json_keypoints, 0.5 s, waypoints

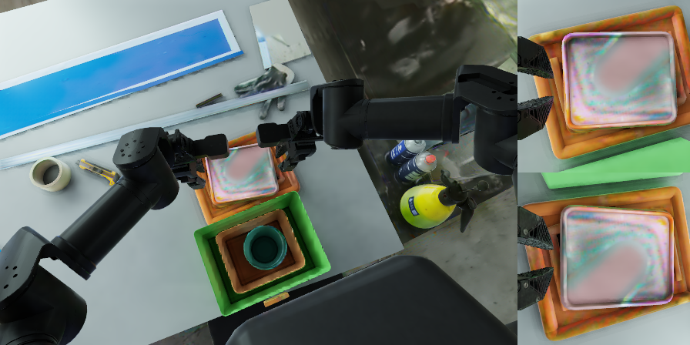R 430 -127 78, 4 29 -96, 99 -15 0, 24. L 454 97 99, -3 -17 -98, -98 20 -1, 24. Camera 167 31 986, 26 -9 -96, -33 -94 0
{"right": {"points": [424.3, -161.9, 192.6, 408.1, -124.3, 77.8, 451.2, -130.7, 77.9]}, "left": {"points": [457.6, 117.3, 217.3, 432.6, 100.9, 99.0, 475.5, 92.1, 99.3]}}

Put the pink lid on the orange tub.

{"right": {"points": [424.3, -161.9, 192.6, 407.7, -124.2, 77.8, 451.7, -130.8, 77.9]}, "left": {"points": [464.2, 117.9, 197.9, 439.1, 101.0, 79.6, 483.3, 94.1, 79.7]}}
